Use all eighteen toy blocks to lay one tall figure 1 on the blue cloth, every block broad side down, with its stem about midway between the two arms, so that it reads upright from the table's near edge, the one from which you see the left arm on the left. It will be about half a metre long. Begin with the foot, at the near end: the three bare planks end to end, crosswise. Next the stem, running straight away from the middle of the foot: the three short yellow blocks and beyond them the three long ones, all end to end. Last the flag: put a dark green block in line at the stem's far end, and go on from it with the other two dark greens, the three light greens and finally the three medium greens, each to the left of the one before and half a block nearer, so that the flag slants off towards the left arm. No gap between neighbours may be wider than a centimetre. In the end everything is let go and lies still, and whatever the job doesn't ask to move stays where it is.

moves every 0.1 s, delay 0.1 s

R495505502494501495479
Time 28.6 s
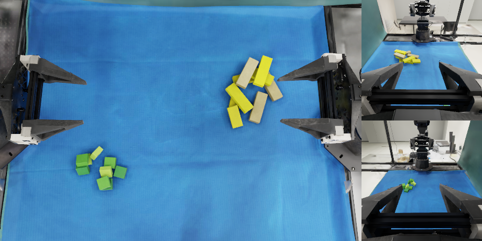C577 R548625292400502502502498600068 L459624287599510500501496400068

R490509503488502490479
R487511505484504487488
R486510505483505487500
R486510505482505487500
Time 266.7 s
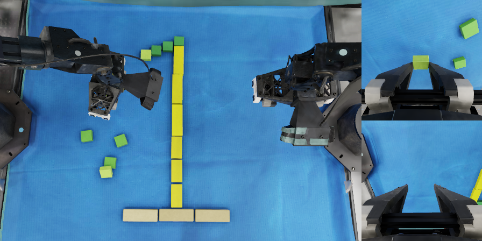C577 R553657299499600498400499501047 L463686310484599497485495401026

L508496533503495506490
L510496536503494508490
L511495543503492509490
L508496533503494506490
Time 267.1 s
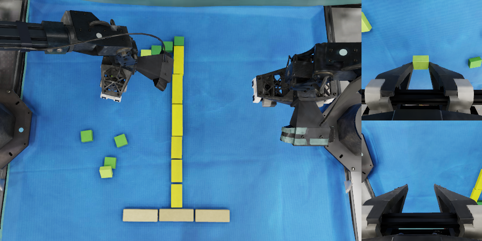C577 R553657299499600498400499501047 L465687321474596498491496400026

L510500531503494506490
L514504531503494507490
L514505531503494508490
L511503530503494506490
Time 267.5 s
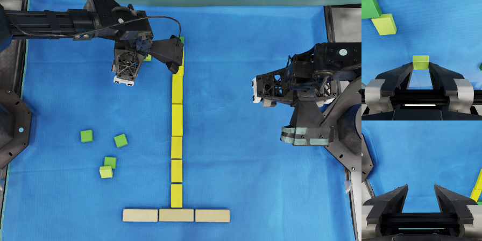C577 R553657299499600498400499501047 L469690331464593499498498400026

L507499520502496503490
L507501512502497501490
L509503508
L510505507
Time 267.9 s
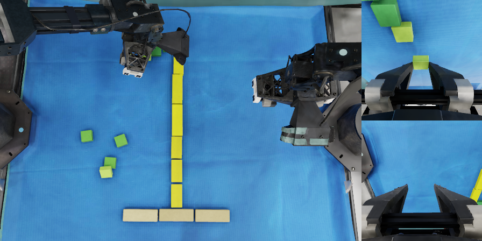C577 R553657299499600498400499501047 L470693336460592498501499400026

L509503506
L508501505
L508501506502499499490
L508501505
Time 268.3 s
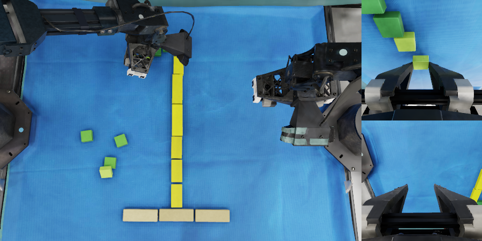C577 R553657299499600498400499501047 L472696337460591498501499400026

L508500505
L507498504
L506496504
L505494504
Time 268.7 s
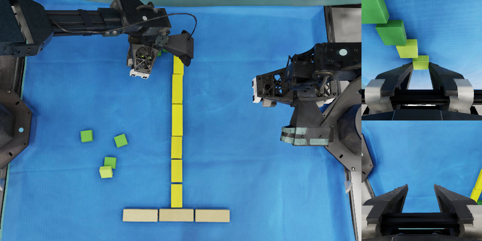C577 R553657299499600498400499501047 L473698337459591498502499400026

L505494504
L504493503
L503494502
L502495502
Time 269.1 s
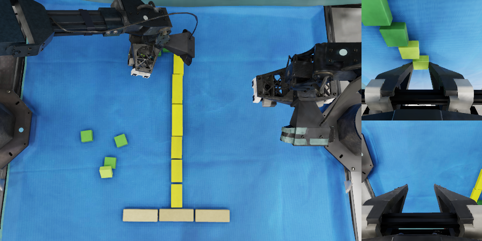C577 R553657299499600498400499501047 L473698338460592499502500400026

L502495502
L501496500
L501496500
L501497500
L501497500
L500497500
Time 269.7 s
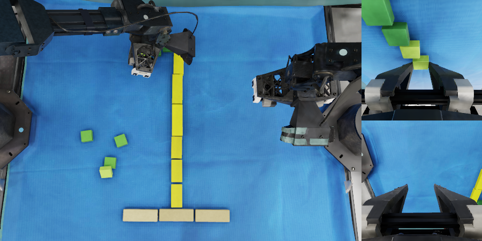C577 R553657299499600498400499501047 L474697338460592499502500400026

hold
hold
hold
hold
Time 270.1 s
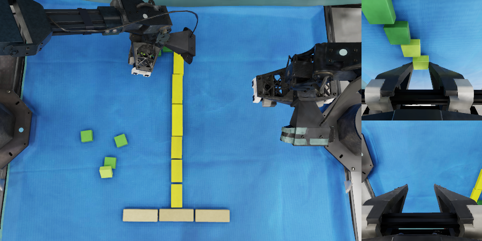C577 R553657299499600498400499501047 L474697338461592500502500400026

hold
L499503501
L498504501
L498505502
L498506501
L497506500500500501522
L497505500500500501522
L496504500499500501515
